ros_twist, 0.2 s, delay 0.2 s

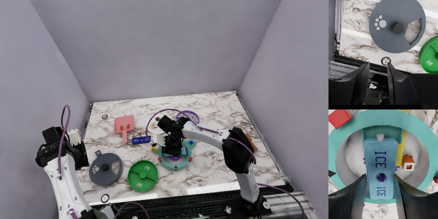R 293 -1 67, 2 25 -97, 100 -5 0, 44. L 205 415 204, 40 12 -91, 28 -96 0, 29. Camera -100 73 882, 65 -4 -76, -9 -100 -2

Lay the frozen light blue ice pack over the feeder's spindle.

right_twist: {linear: {x: 0.000, y: -0.002, z: 0.000}, angular: {x: 0.00, y: 0.00, z: 0.00}}
right_gripper: {position: 0.031}
left_twist: {linear: {x: 0.000, y: 0.000, z: 0.000}, angular: {x: 0.00, y: 0.00, z: 0.00}}
left_gripper: {position: 0.030}
